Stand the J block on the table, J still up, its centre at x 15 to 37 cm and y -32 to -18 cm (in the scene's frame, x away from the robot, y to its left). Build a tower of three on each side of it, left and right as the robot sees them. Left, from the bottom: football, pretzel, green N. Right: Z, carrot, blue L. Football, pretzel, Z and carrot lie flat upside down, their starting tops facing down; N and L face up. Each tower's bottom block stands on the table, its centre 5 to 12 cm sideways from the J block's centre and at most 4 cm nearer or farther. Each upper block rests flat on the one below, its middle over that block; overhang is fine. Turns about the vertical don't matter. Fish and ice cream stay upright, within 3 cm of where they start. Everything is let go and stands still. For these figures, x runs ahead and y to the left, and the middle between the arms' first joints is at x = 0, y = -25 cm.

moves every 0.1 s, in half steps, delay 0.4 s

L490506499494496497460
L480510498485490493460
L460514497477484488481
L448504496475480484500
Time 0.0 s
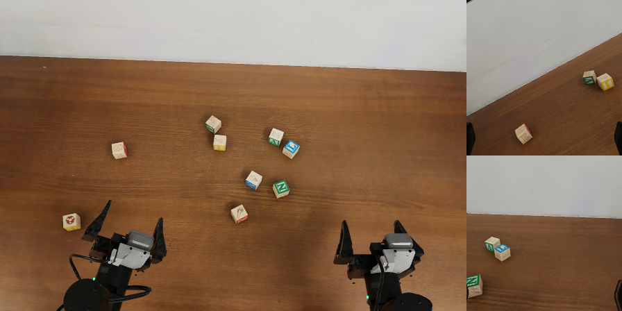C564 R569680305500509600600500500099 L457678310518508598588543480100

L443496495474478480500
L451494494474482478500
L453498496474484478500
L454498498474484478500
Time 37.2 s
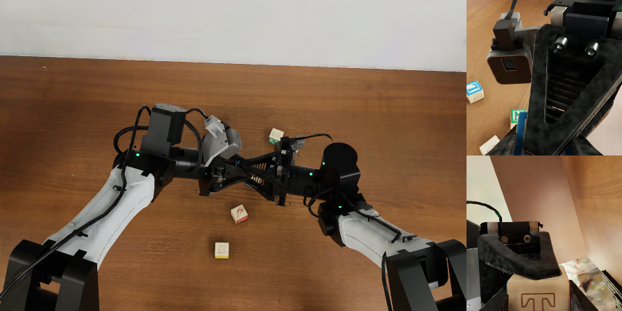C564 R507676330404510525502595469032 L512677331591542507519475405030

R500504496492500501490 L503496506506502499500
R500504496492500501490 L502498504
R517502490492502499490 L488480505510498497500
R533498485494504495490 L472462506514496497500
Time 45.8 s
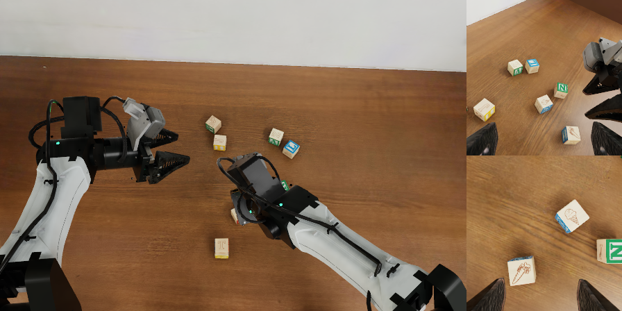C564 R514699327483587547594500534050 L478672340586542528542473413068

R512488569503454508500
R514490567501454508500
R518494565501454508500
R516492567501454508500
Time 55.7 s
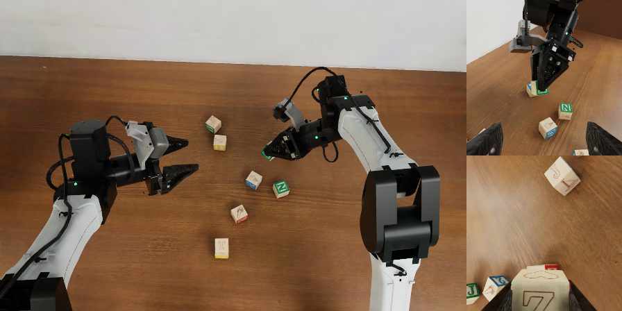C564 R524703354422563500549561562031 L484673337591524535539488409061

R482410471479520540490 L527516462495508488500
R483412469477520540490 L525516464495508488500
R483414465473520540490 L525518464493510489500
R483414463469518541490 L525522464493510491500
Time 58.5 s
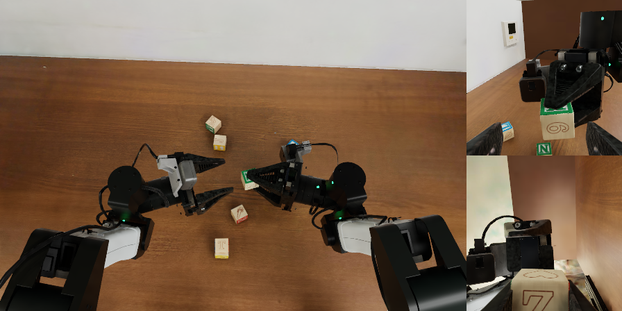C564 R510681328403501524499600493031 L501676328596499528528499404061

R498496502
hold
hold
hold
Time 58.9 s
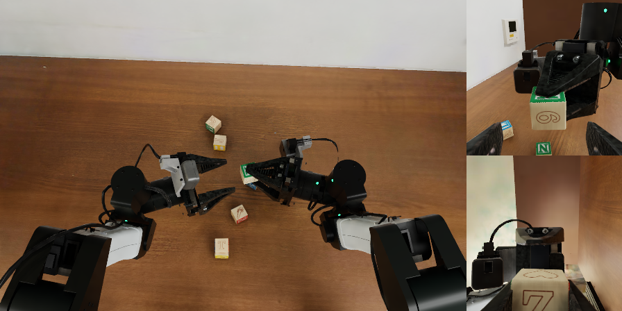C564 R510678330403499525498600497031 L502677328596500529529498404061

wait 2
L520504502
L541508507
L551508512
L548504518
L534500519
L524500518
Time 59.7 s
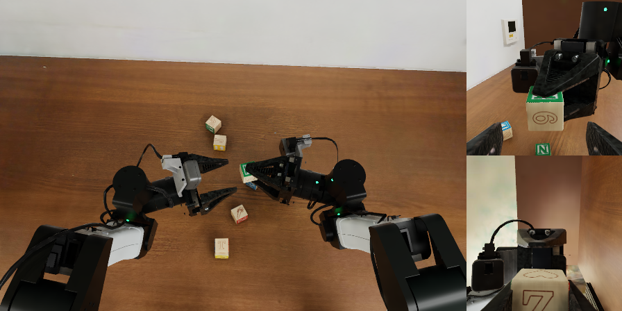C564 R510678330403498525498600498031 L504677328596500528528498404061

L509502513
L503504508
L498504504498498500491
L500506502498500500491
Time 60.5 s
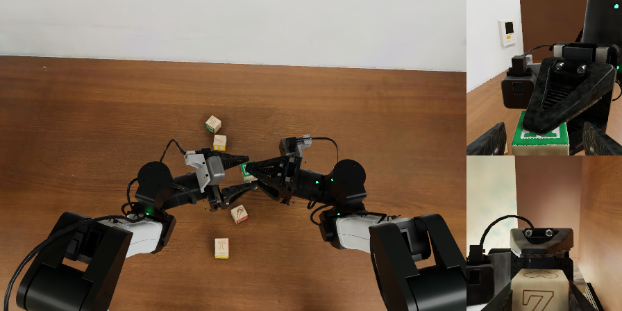C564 R510678330403498525498600498031 L513677331596499528528499404052

L500498502500500500467
L500500502500500500467
L498500500500500500484
L500500500498500500489
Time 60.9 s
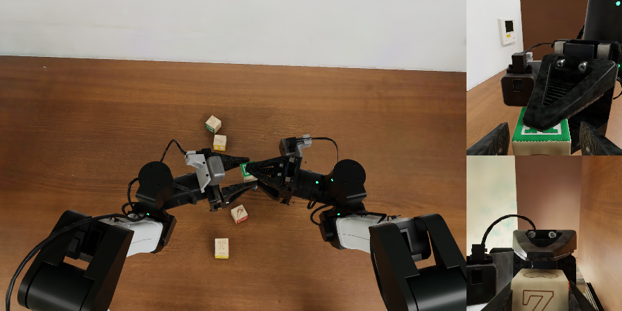C564 R510678330403498525498600498030 L513678331596500528528498404051

L500500500500500500489
L500500500500500500489
R500500500500500500538
R500500500500500500538
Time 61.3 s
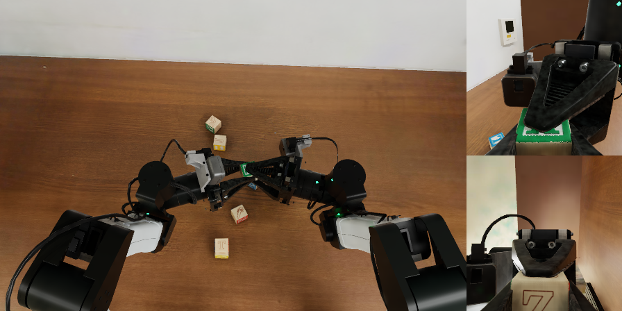C564 R510678330403498525498600498031 L513678331596500528528499404030

R502500500500500500522
hold
hold
hold
R516486501504502500500 L483498493498498502490
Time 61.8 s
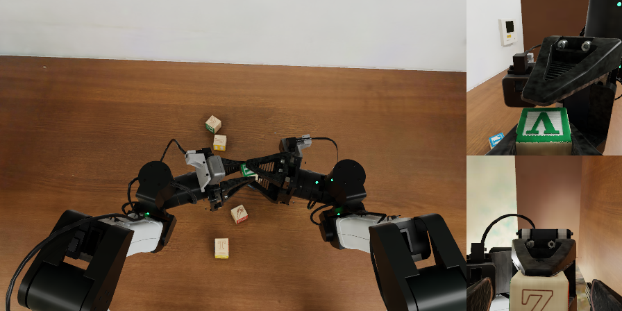C564 R510678330403498525498600498067 L513678331596500528528499404030

R530474499508506501500 L467496487498498504490
R548474494508510501500 L456496478501500514490
R565476488506514499500 L447496468504502524490
R577488485502516500500 L463502461509508533490
R583494487500516500500 L478504458516514541490
R588502493498516500500 L501500464523516540490
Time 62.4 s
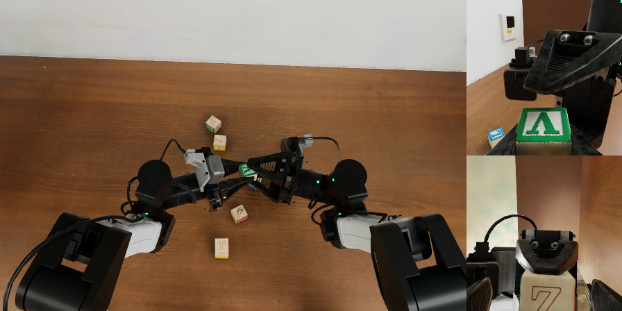C564 R511677331404498527497600499067 L512679331596503529529494405030

R588500495496516500500 L518490474535516537490
R566496492496510500500 L519488488535512529490
R564496495496510500500 L527500486525512532490
R570496496498512500500 L533508485519510538490
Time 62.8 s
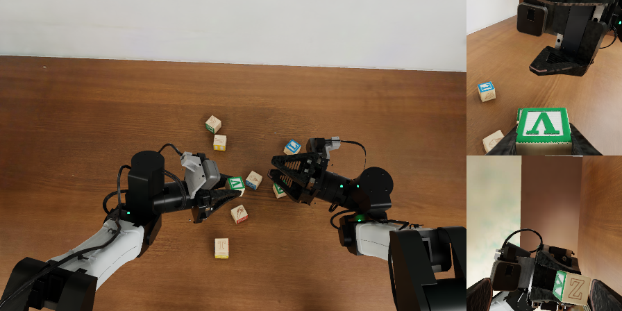C564 R524676332407497537498600502067 L506685324593527524529485405030

R556496493498510500500 L527500492520508528490
R558500495496510500500 L528502496519506531490
R564502497496512500500 L529512489511506537490
R554502497496510500500 L525508492510506527490
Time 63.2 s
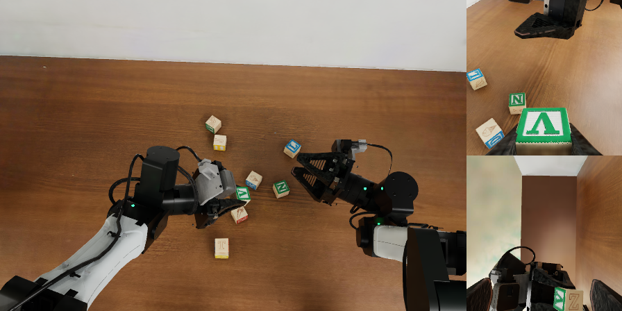C564 R536677334411498546498600501067 L510687320588543518523494403030

R556504499496510502500 L528514496511504531490
R564506503494512503500 L529526487505504538490
R556510503492510503500 L525518492507506530490
R561508509492512503500 L526518494507504532490
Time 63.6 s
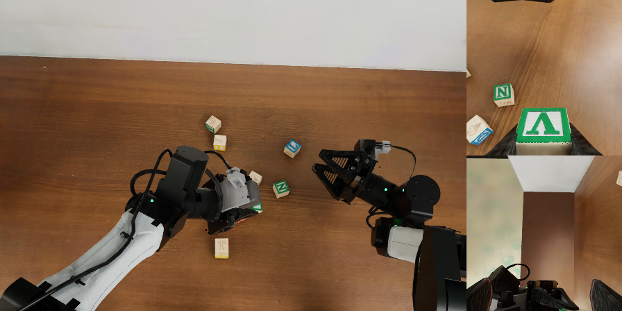C564 R548677336416498554498600501067 L516689316579560514517501402030

R567504512494514503500 L527522490505504536490
R559502511496512502500 L527518492504506528490
R553502510496512502500 L527520492505504532490
R549500510496514502500 L531524487501504538490
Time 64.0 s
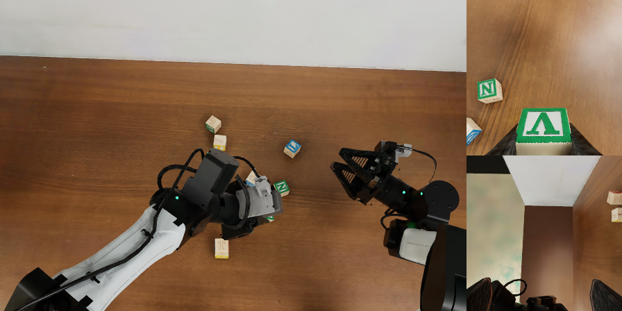C564 R556677337419498559498600501067 L520693313569572511515502401030

R539498509498512502500 L544528478502506544490
R524498504498508502500 L544532480502504546490
R512500503 L541532484502502546490
R512500503 L543532484502502546490
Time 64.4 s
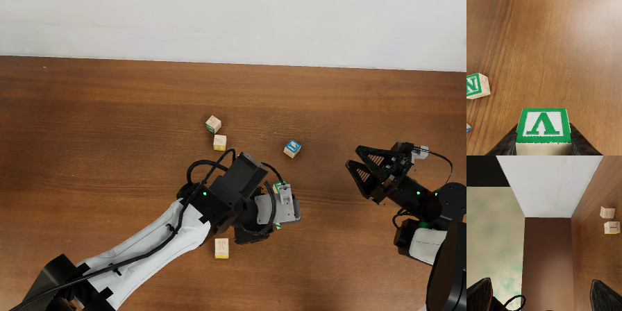C564 R566678339425498566497600500067 L526697308552585506508502400030

R512500503 L539532487502502544490
R512500503 L537532487502502544490
R508498501 L526536494503502540490
R504498502 L518540500505502534490
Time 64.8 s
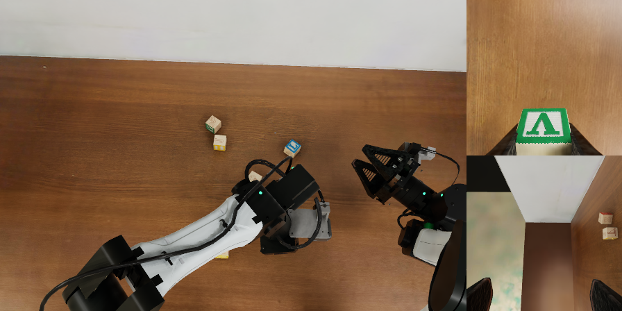C564 R568678339426498567497600500067 L534703303527596500501500400030

R502498502 L508528505504500522490
R502498502 L501524508505498512490
L499522506504498504490
L498524502
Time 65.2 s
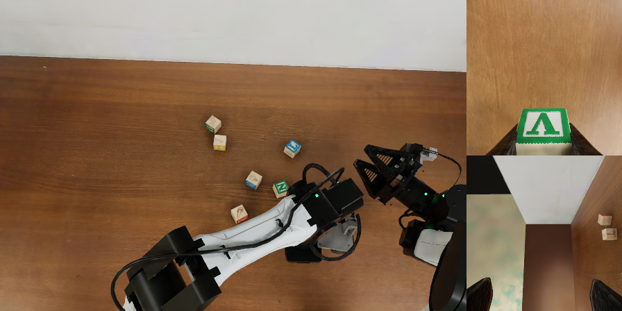C564 R569678339426498568497600499067 L540709299504600498497498400030

L494530499
L487536493499498506490
L483538491497498508490
L483540491497500508490
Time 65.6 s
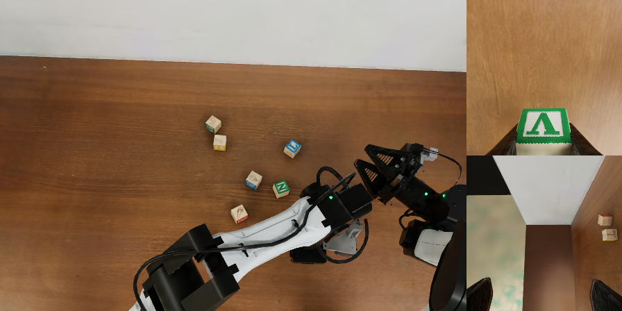C564 R569678339427498568496600499067 L540712300500600500498500400030

L483540491497500508490
L483534491497500508490
L483528491497500508490
L483522491497500506490
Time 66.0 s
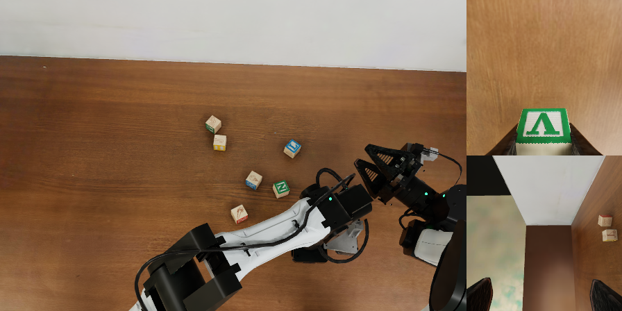C564 R569678339427498568496600499067 L541714301501600501498501400030

L485520491499500506490
L485520491499500506490
L485518491499500506490
L487514493
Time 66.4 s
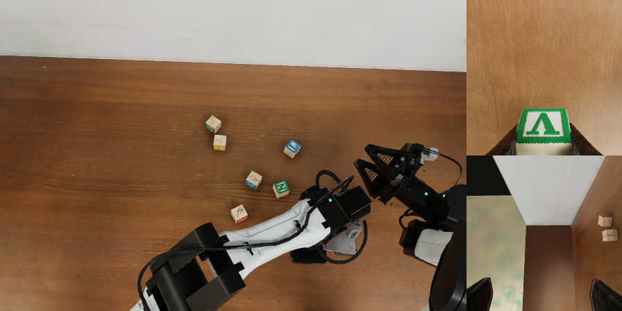C564 R569678339427498568496600499067 L541716301501600500498500400030

L494508497
L498504498
hold
hold
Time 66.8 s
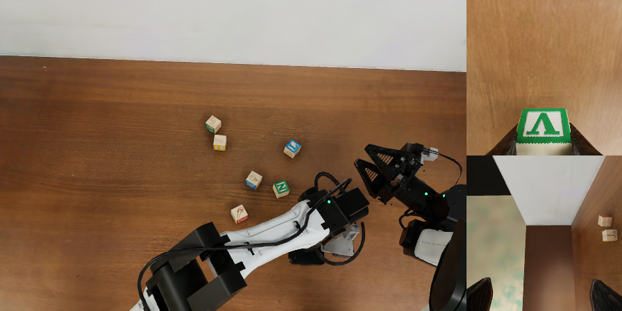C564 R569678339427498568496600499067 L540718300499600500498500400030

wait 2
L502514500
L506528499
L502534498
L498530496
L498520498
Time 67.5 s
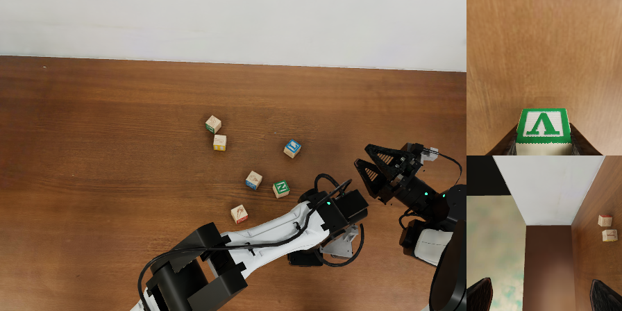C564 R569678339427498568496600499067 L540718300499600500498500400030

L500512500
L500506500
hold
hold
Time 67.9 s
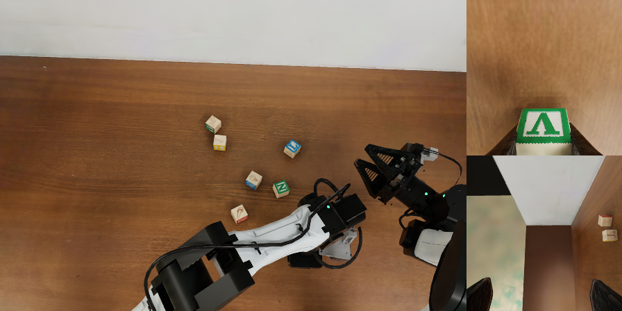C564 R569678339427498568496600499067 L540724300498600500498500400030

hold
hold
hold
L500500500500500498539
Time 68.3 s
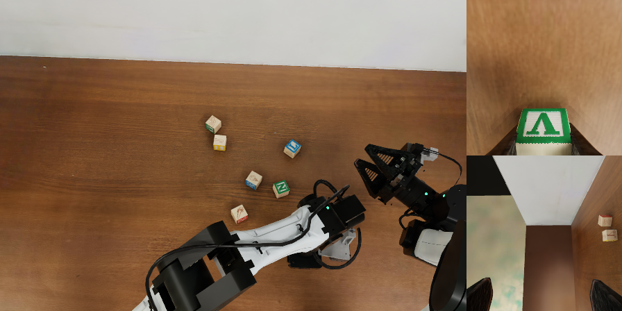C564 R569678339427498568496600499067 L540725300498600500498500400030

L500500500500500498539
L500498500498500500523
L502496500
L502496502
L504496502
L515460509503498492500
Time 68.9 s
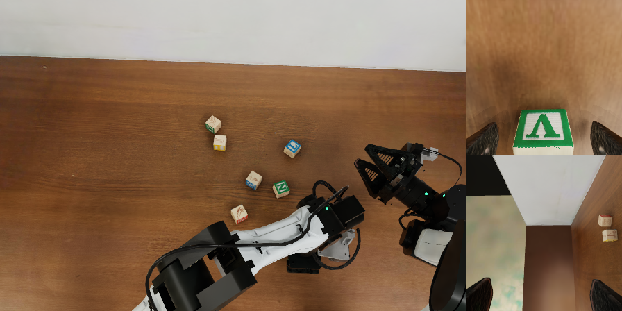C564 R569678339427498568496600499067 L540725300498600500498500400067

L527426516507496485500
L522400520509490483500
L514384523509482483500
L487390533507474487500
L468404545505468490500
L470432543505474492500
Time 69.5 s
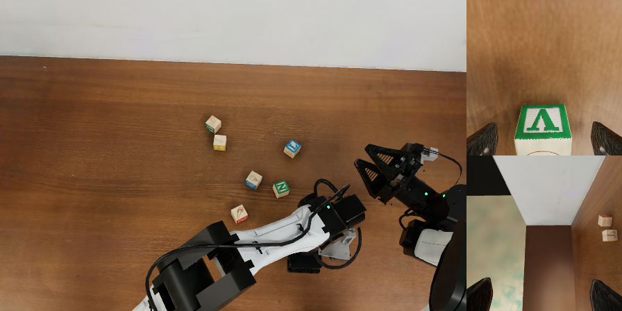C564 R569678339427498568496600499067 L540723300498600500499500400068

L460446550505476492492
L450454548505478494492
L432456552504476496500
L420464553502474498500
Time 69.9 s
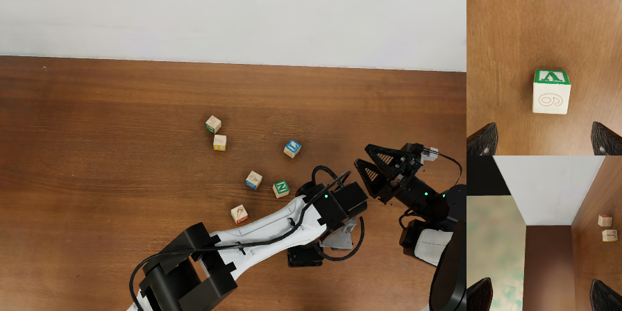C564 R569678339427498568496600499067 L536711303499600500511500401068

L418474549500474498500
L420478545500476500500
L419482543500476500500
L423486543500474500500
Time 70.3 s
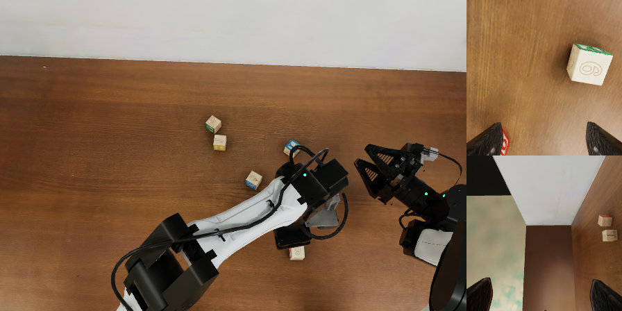C564 R569678339427498568496600499067 L529708310500600501521501402060

L438486531500480500500
L452492524502480498500
L462500519504480498500
L471496515504484498500
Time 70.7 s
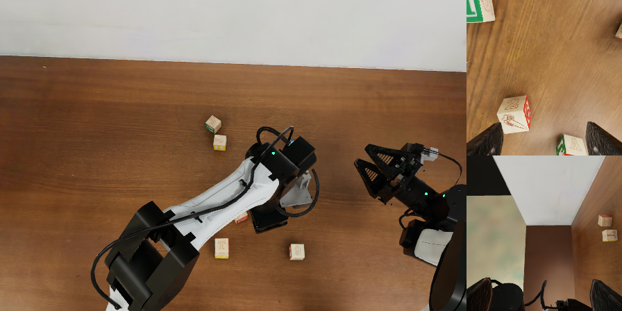C564 R569678339427498568496600499067 L517708318498600499534500406060

L481500512504488496500
L491504507504492496500
L490508505504494498500
L490506505504496498500
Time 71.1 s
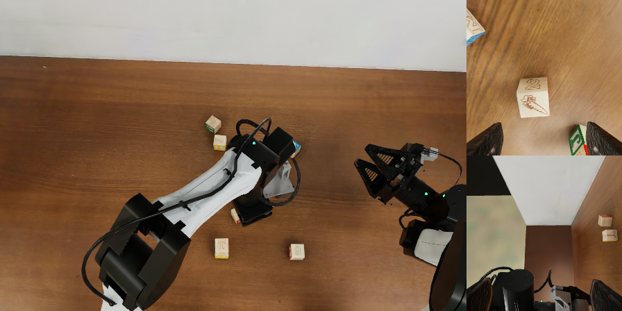C564 R569678339427498568496600499067 L509710321496600497544498410060

L490508505
L490510503
L490510503
L490512503
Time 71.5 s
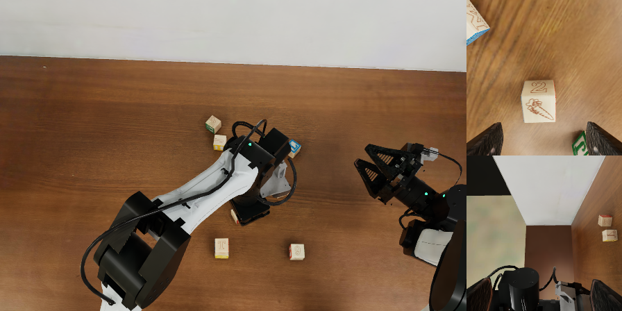C564 R569678340427498568496600499067 L509712322497600498545499411060

L490508503
L490506503
L488504501
L488504501
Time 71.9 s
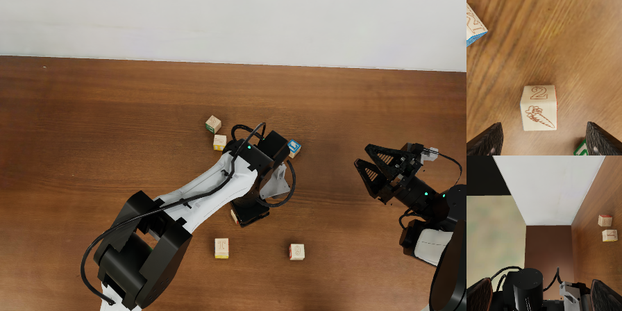C564 R569678340427498568496600499067 L509715322498600499545500411060

L488502501
L490500503
L492500503
L494498504
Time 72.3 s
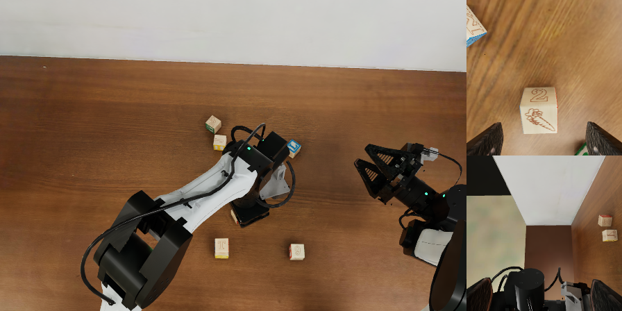C564 R569678340427498568496600499067 L509715322498600499545500411060

L498496502
L500494502
L500494502
L500494502
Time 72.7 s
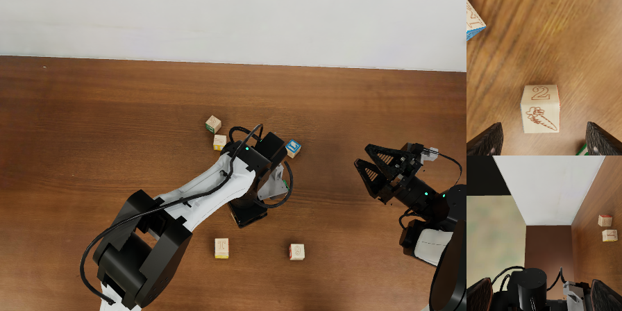C564 R569678340427498568496600499067 L508716322498600498546499411060

L500496502
L500494502
L500496500
L500496502
L502496500
L502496502
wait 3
L498512500
L494526499500496500500
L492544495
L489554493
L492550495
